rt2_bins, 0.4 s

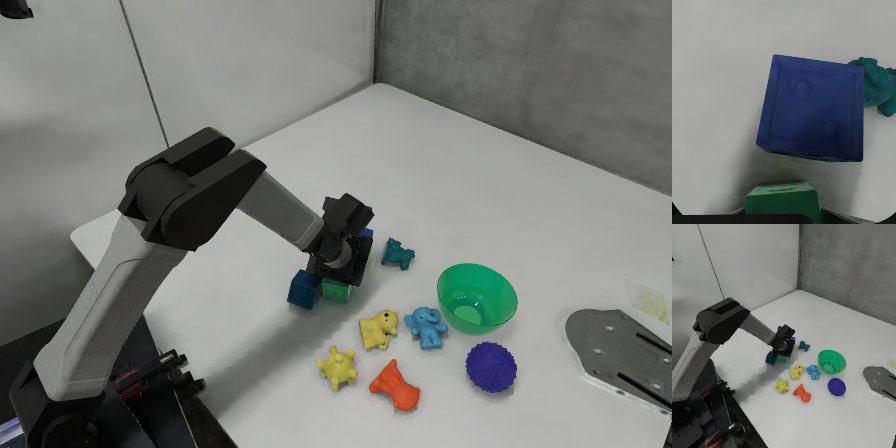R 499 9 41, 53 26 -80, 42 -91 -2, 63. Camera 93 -361 718, 53 50 -69, 68 -73 0

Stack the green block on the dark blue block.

0 128 128 129 128 128 128 45
